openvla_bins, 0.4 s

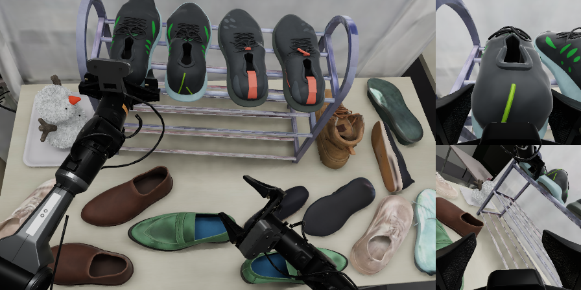R 42 122 816, -70 -59 39, 53 -80 -27, 100. L -200 -159 805, 2 -67 74, 99 9 6, 95. Camera 1046, 9 -44 -90

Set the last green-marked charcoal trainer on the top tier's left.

128 128 128 128 128 128 255 127 128 128 128 128 127 255
